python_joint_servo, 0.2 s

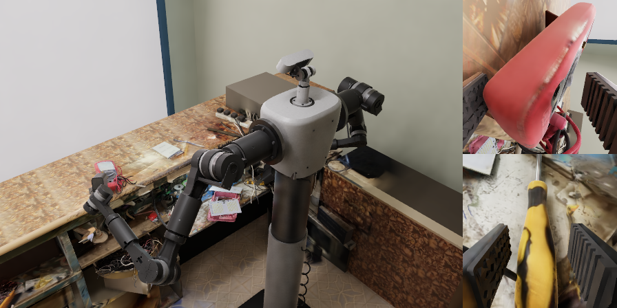R joints -83 56 45 -94 31 34 -2, 433 -218 28, 50 43 -75, 66 -75 0, 38. L joints -69 -46 62 -114 -94 49 -45, 506 606 376, 78 -51 -37, 31 -19 93, 62. Camera -866 1068 1458, 63 -53 -56, -64 -77 0
right.servo_j([-1.452, 0.978, 0.789, -1.649, 0.535, 0.601, -0.033])
right.gripper.move(0.038)
left.servo_j([-1.196, -0.796, 1.087, -1.988, -1.643, 0.864, -0.777])
left.gripper.move(0.062)

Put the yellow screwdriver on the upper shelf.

right.servo_j([-1.451, 0.981, 0.786, -1.640, 0.537, 0.595, -0.037])
right.gripper.move(0.000)
